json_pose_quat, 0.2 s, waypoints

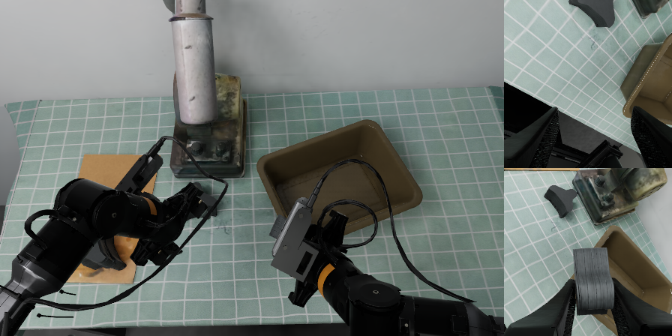R 176 -54 235, 61 29 -74, 76 -46 46, 32. L 201 126 220, 16 -31 -94, 69 -65 33, 68. Camera -7 6 853, 45 2 -89, -2 -100 -3
{"right": {"position": [0.176, -0.054, 0.235], "rotation": [0.055, 0.775, 0.518, 0.358], "gripper": 0.032}, "left": {"position": [0.201, 0.126, 0.220], "rotation": [0.174, 0.907, 0.382, 0.013], "gripper": 0.068}}

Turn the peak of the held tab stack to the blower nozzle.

{"right": {"rotation": [0.055, 0.779, 0.514, 0.356], "gripper": 0.028}, "left": {"position": [0.194, 0.075, 0.258], "rotation": [0.187, 0.901, 0.391, 0.017]}}
